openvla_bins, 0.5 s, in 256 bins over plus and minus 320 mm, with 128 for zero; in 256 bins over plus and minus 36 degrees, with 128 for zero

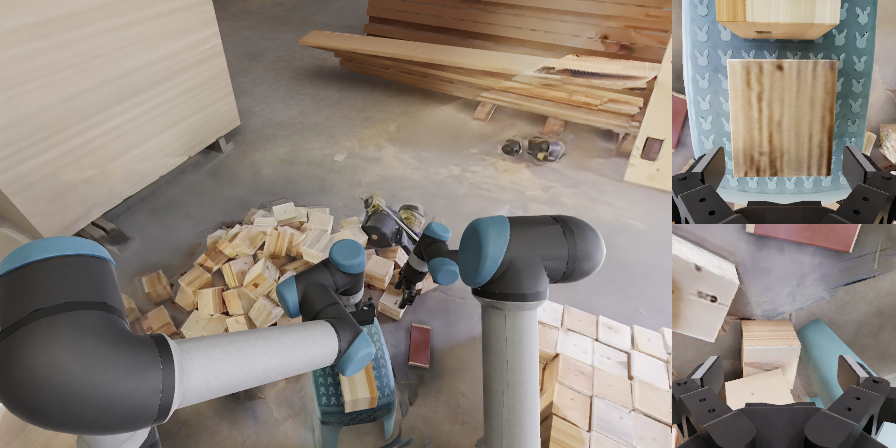R 217 249 1187, -30 79 53, -2 55 -83, 85. L 26 266 910, 0 71 71, -98 13 -12, 85. Camera 1226, -2 -71 -71

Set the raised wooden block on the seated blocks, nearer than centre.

128 128 128 128 128 128 255 128 127 127 128 128 128 255
